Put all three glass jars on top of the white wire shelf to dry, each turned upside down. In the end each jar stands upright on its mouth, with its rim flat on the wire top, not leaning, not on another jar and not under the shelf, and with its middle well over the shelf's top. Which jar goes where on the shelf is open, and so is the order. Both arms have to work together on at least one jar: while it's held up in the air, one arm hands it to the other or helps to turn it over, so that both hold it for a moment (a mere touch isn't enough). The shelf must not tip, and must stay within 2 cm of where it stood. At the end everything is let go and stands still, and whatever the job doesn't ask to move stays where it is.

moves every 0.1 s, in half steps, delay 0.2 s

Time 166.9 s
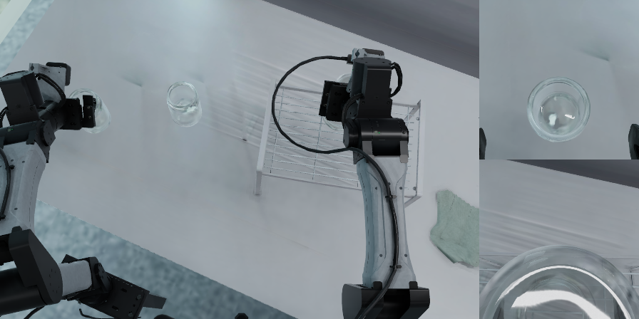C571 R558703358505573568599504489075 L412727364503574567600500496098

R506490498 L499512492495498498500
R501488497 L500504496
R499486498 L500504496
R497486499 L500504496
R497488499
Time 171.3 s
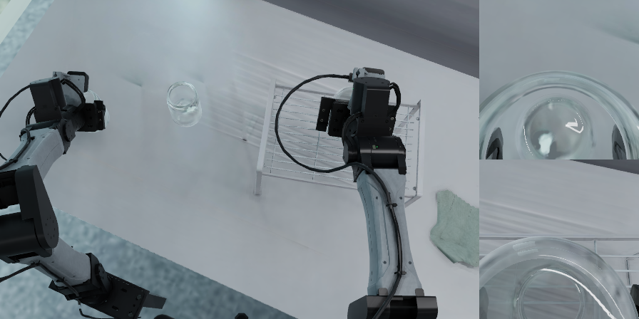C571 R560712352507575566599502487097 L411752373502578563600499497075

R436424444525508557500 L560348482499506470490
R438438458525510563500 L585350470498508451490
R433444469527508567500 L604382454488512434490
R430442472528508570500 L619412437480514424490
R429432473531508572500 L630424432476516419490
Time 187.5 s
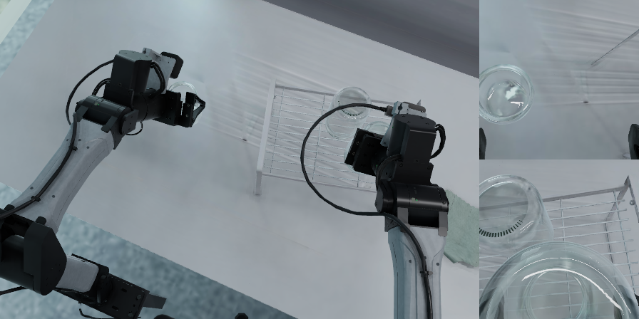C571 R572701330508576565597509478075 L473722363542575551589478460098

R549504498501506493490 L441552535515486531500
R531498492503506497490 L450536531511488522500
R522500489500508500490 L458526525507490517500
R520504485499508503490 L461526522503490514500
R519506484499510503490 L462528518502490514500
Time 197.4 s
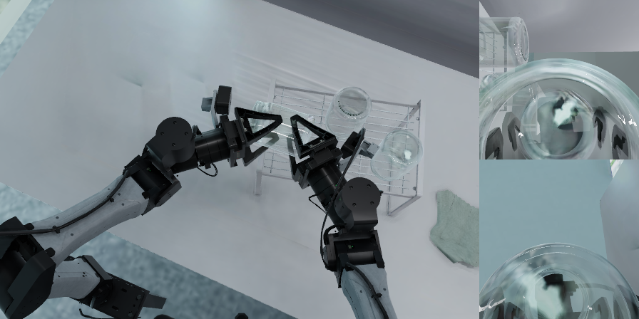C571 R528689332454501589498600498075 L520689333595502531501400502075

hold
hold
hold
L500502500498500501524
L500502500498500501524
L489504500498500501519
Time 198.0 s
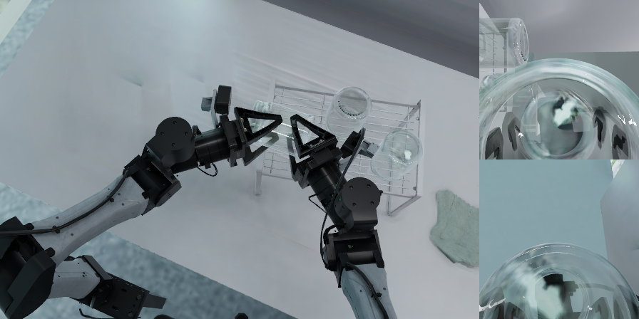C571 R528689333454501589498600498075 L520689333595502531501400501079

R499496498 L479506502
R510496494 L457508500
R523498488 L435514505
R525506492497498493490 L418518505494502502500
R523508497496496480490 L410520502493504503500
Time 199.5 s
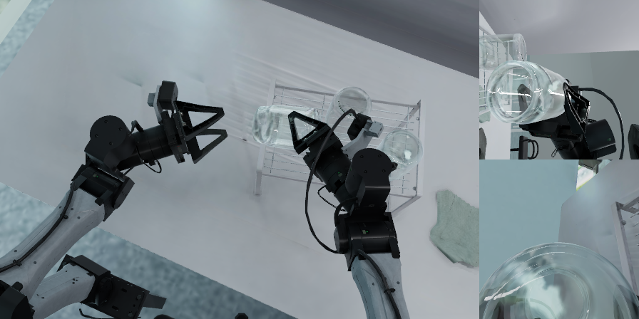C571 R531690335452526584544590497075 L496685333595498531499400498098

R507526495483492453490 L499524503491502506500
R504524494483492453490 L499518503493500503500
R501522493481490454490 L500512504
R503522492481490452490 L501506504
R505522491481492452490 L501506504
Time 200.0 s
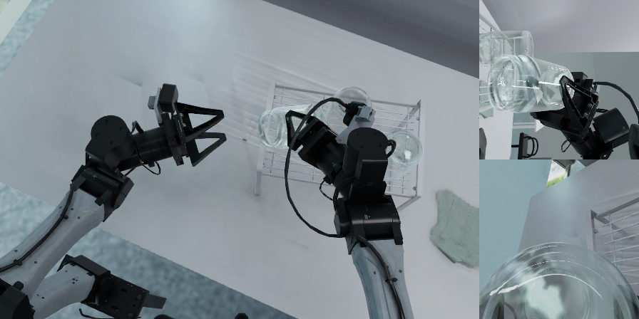C571 R532692337459543581568573495075 L496688333595501530500400502098

R506524489481492452490 L501504504
R507526486481492454490 L501504502
R510526487481492454490
R512524487481494454490
R510522487483494453490
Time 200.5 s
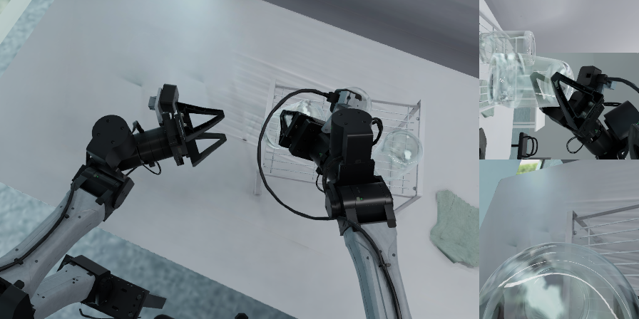C571 R532693339468556576585552496075 L496688333595501530500400503098

R509520485483494453490
R511520485482494451490
R514520486482494451490
R517520484482494451490
R518530486481496458490
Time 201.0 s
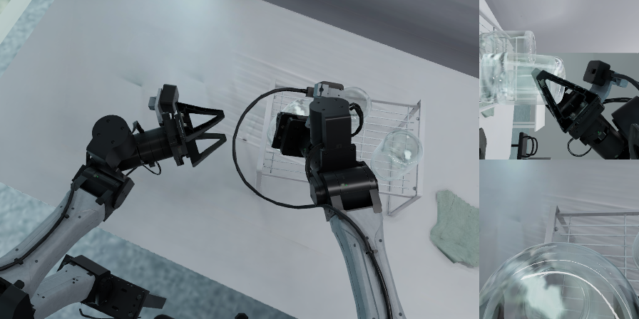C571 R530695340483568572597523501075 L496689333595501530500400503098

R519538488484498466490
R517544489487500477490
R514546488488502486490
R512538487488504492490
R508524488491504495490
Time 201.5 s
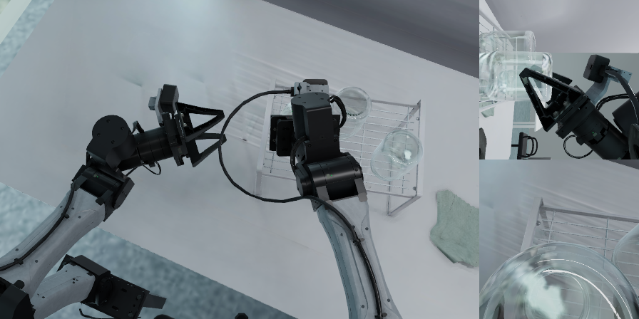C571 R532700341494573568600504504075 L496689333595501530500400503098

R504512490495502498490
R504512490493502499490
R506514487493502499490
R506512487493502499490
R506512487494502500490
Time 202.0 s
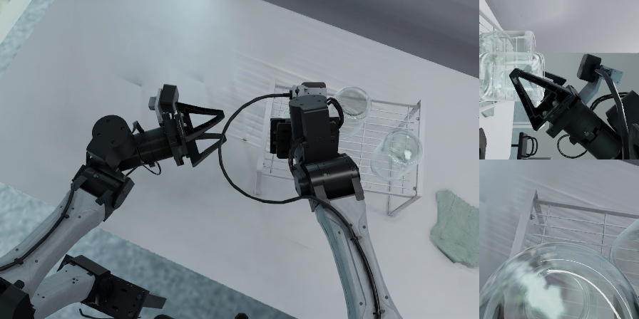C571 R532702341496573568600503503075 L496689333595501530500400503098

R504510488494502500490
R504506490494502500490
R503502492
R502498495
R502494499
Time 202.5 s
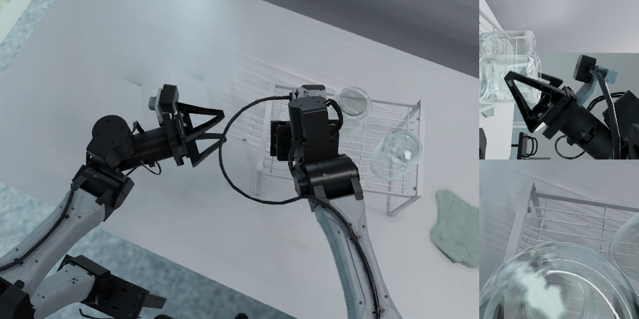C571 R532704339497576565600502503075 L496689333595501530500400503098

R501492502
R501492502
R501490502
R499490503
R499490503
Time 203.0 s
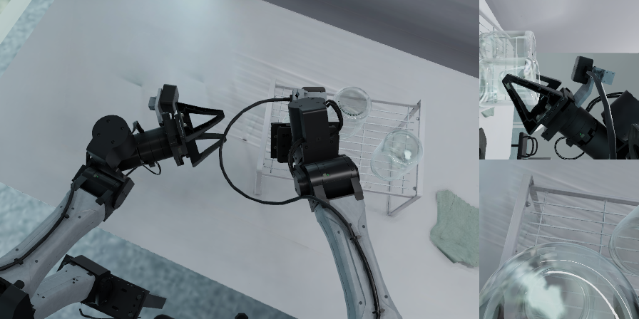C571 R532704339497576564600502502075 L496689333595501530500400503098

R499490503
R501494502
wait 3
R496510501
R496524500
R496530500
R495536498
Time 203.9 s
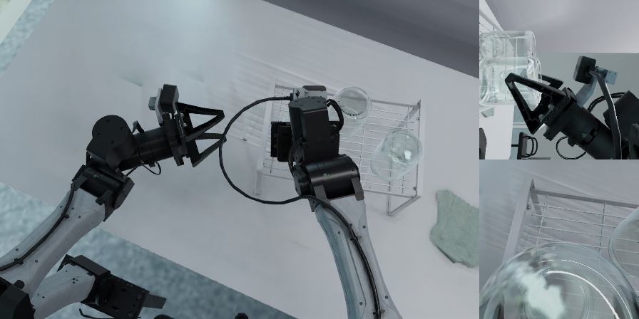C571 R532704339497576565600502502075 L496689333595501530500400503098

R495522498
R496512500507500501490
R496504500507500501490
R497502497
R497502497502500499523
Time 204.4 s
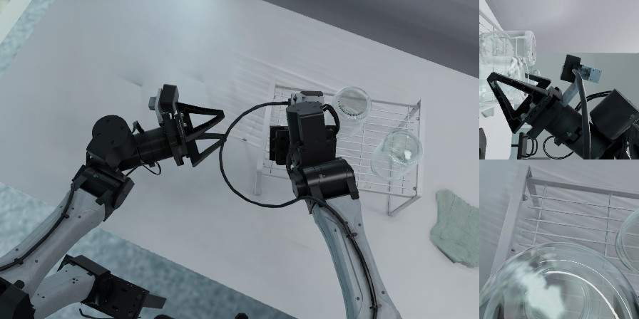C571 R532709339497576565600502502075 L496689333595501530500400503098

R496502495502500499523
R496504495500500500519
R496510491
R500514489
R501518491495500498500
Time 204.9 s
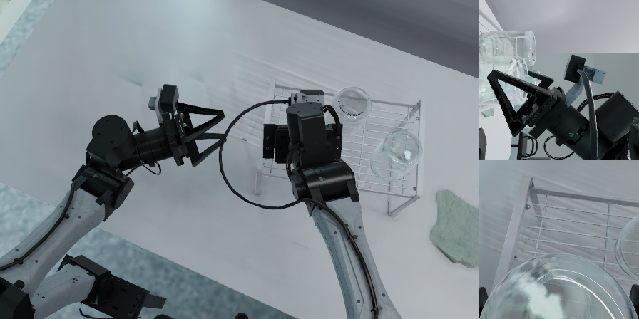C571 R532707340496574568600503502097 L496689333595501530500400503098

R501516493
R500510494
R500488485
R500472474
R502440447
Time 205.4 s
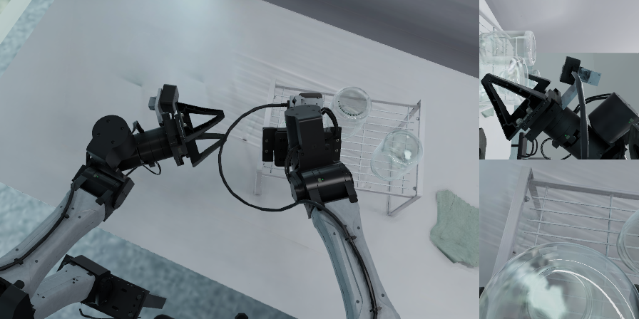C571 R532709339497575566600502502097 L496689333595501530500400503098

R502416426
R503406417
R504402419
R505426433
R508454445491502499500
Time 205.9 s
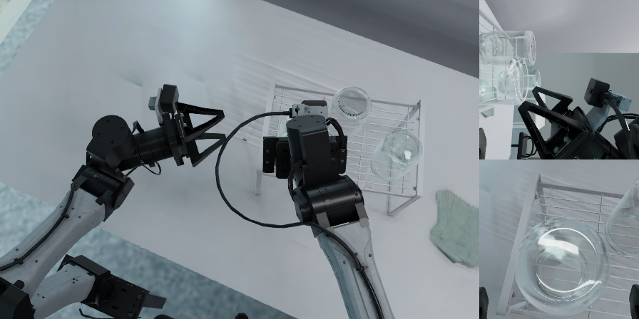C571 R531696329496573568600503503097 L496689333595501530500400503098

R508488467488500498500
R505504481488500498500
R504508490492500497500
R502504495
hold
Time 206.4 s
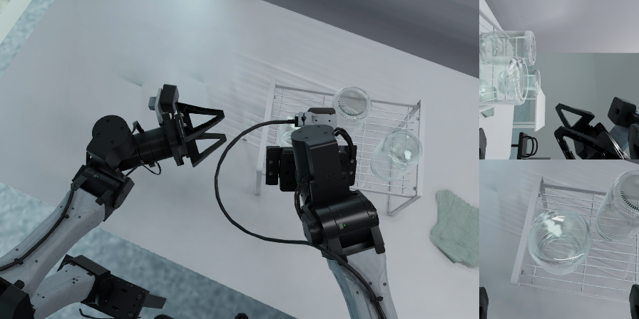C571 R532687321496574567600503502097 L496689333595501530500400503098

hold
hold
hold
hold
R499504503
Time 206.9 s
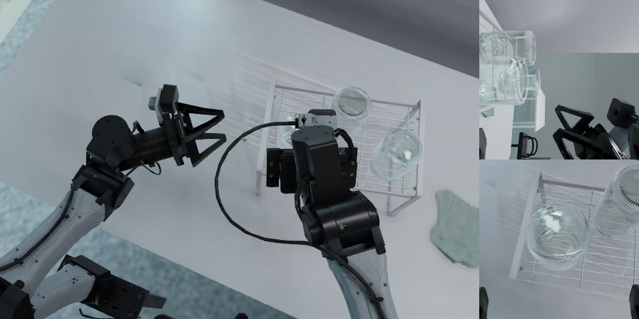C571 R532687321497575566600502502097 L496689333595501530500400503098

R499504503
R499504503
R500504504
R500506504
R499506503
R499504503
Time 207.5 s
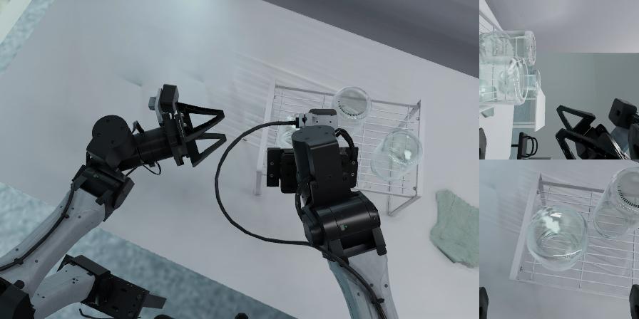C571 R532686321497575566600502502097 L496689333595501530500400503098

hold
hold
hold
hold
hold
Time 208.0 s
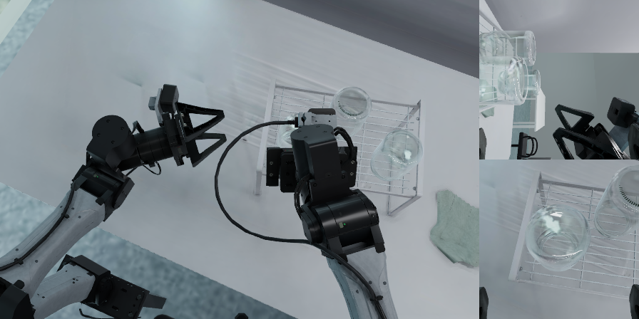C571 R532687321497575566600502502097 L496689333595501530500400503098

hold
hold
hold
hold
hold
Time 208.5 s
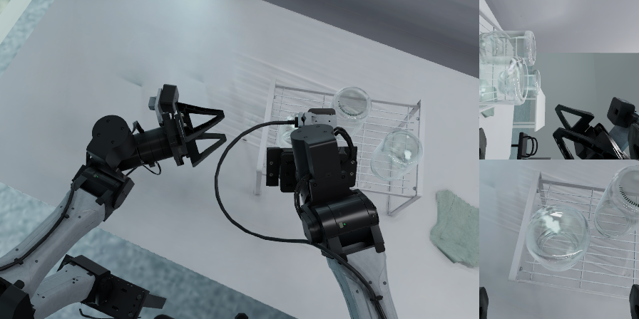C571 R532687321497575566600502502097 L496689333595501530500400503098

done
